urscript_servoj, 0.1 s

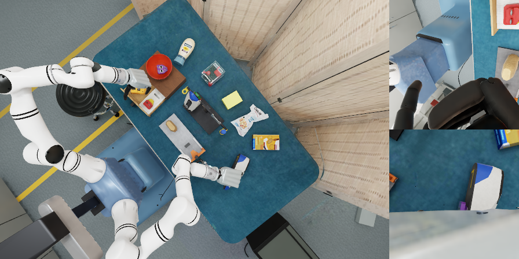R joints 89 -86 9 -77 57 90 -38, 464 -295 157, 29 15 -94, 59 -81 5, 77, tips -32 57 140, -35 147 137, -30 80 72, -46 83 66, -64 89 60. L joints -46 -38 -60 -92 -113 56 163, 351 259 293, -60 -43 -68, 79 -17 -59, 90, tips 36 49 139, 37 155 135, 32 81 71, 49 85 65, 65 90 57. Camera 438 -59 1235, 2 3 -100, 78 -63 -1
servoj([1.5609, -1.5024, 0.1612, -1.3376, 0.9923, 1.5775, -0.6691]) # right
rq_move(50) # right
set_thumb([-0.032, 0.057, 0.140]) # right
set_index([-0.035, 0.147, 0.137]) # right
set_middle([-0.030, 0.080, 0.072]) # right
set_ring([-0.046, 0.083, 0.066]) # right
set_little([-0.064, 0.089, 0.060]) # right
servoj([-0.8000, -0.6711, -1.0500, -1.6052, -1.9799, 0.9847, 2.8444]) # left
rq_move(15) # left
set_thumb([0.036, 0.049, 0.139]) # left
set_index([0.037, 0.155, 0.135]) # left
set_middle([0.032, 0.081, 0.071]) # left
set_ring([0.049, 0.085, 0.065]) # left
set_little([0.065, 0.090, 0.057]) # left

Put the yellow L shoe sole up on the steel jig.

servoj([1.5357, -1.5097, 0.1660, -1.3138, 0.9998, 1.5701, -0.6533]) # right
rq_move(33) # right
set_thumb([-0.032, 0.058, 0.140]) # right
set_middle([-0.029, 0.080, 0.072]) # right
rq_move(1) # left
set_thumb([0.036, 0.050, 0.139]) # left
set_index([0.038, 0.154, 0.135]) # left
